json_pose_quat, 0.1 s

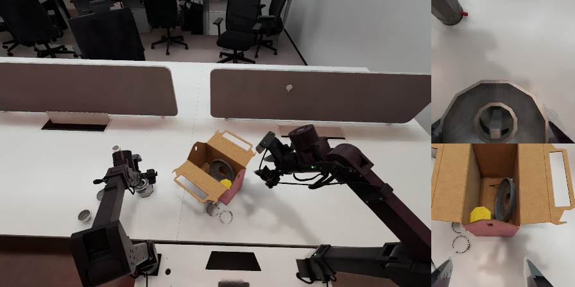R 241 -77 300, 39 54 -75, 81 -59 0, 60. L 284 394 90, 41 12 -90, 28 -96 0, 82. Camera -100 75 817, 64 0 -77, 2 -100 2
{"right": {"position": [0.241, -0.077, 0.300], "rotation": [0.161, -0.833, -0.424, -0.316], "gripper": 0.060}, "left": {"position": [0.284, 0.394, 0.090], "rotation": [0.029, -0.966, -0.139, -0.217], "gripper": 0.082}}

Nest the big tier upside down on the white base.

{"left": {"position": [0.282, 0.395, 0.084], "rotation": [0.027, -0.967, -0.137, -0.214], "gripper": 0.071}}
